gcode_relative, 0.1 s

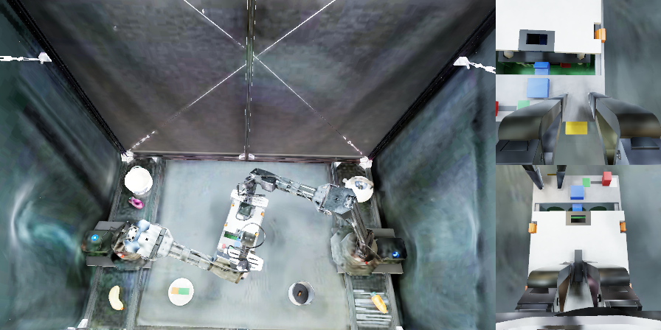R 121 0 88, -46 15 -88, 28 96 2, 10. L -22 -6 70, 52 -15 -84, -25 -97 1, 20. Camera -227 6 1251, 45 -1 -89, 2 -100 2

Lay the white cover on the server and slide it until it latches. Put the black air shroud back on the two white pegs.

T1 G91 G1 X0.0 Y0.0 Z0.0 A0.0 B0.0 C0.0 S0.0
T2 G91 G1 X0.0 Y0.0 Z0.0 A0.0 B0.0 C0.0 S20.0
